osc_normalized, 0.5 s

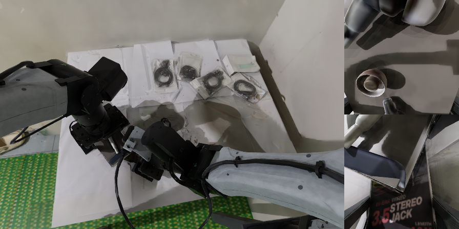R 240 41 18, 32 60 -73, 88 -48 -1, 69. L 289 127 46, 0 4 -100, 58 -81 -3, 76. Camera 113 -10 529, 43 -9 -90, -10 -99 5

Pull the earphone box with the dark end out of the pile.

[0.000, 0.000, 0.000, 0.000, 0.000, 0.000, -0.36, 0.005, 0.004, 0.000, 0.000, 0.000, 0.000, -0.49]
